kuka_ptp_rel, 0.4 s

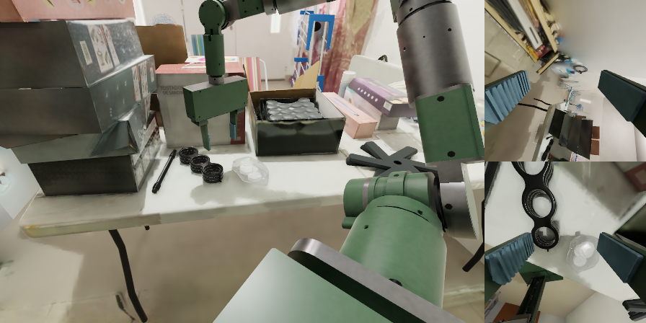R joints 58 61 -61 -87 141 77 35, 501 -432 103, 0 0 -100, -20 -98 0, 80. L joints -80 7 -14 -138 71 -105 31, 336 476 264, 94 1 -35, 35 2 94, 86. Torso joints 348. Base. Head -52 34. Camera 112 -43 402, 52 -64 -56, -78 -62 -1

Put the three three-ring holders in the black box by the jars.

R: PTP_REL {A1 -8.74, A2 5.14, A3 3.63, A4 7.54, A5 0.06, A6 -1.54, A7 -1.93}
SET_base({forward 0.1, left 0.0, turn_left 0.27})
